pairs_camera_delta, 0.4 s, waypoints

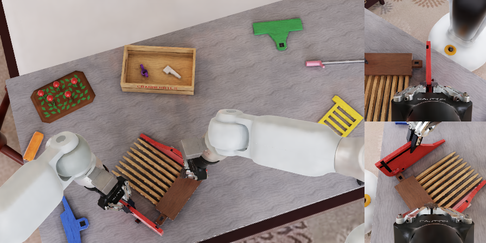R -1 149 1319, -36 43 82, -27 -90 35, 2. L -131 236 1295, 41 56 72, -59 76 -26, 10. Camera 1458, 0 -33 -95

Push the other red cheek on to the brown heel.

R: position x=-5 y=+12 z=+22 rotation rx=+3.2 ry=+1.1 rz=-3.0 grip=-1 | L: position x=-1 y=-1 z=-1 rotation rx=+0.3 ry=-0.4 rz=+0.1 grip=-10
